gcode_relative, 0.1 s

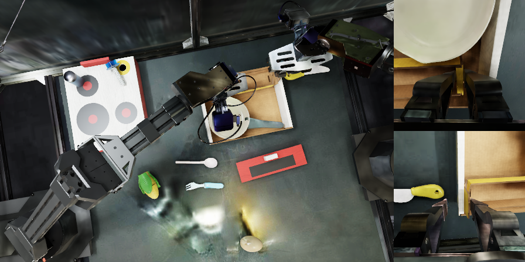R 296 -214 66, 1 9 -100, 0 100 9, 29. L 291 -22 21, 7 1 -100, 0 100 1, 7. Camera 131 54 767, 7 -2 -100, -19 -98 0

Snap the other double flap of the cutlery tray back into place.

T1 G91 G1 X-0.2 Y-0.2 Z-0.3 A0.0 B0.0 C0.0 S27.5
T2 G91 G1 X0.0 Y0.0 Z0.0 A0.0 B0.0 C0.0 S0.0
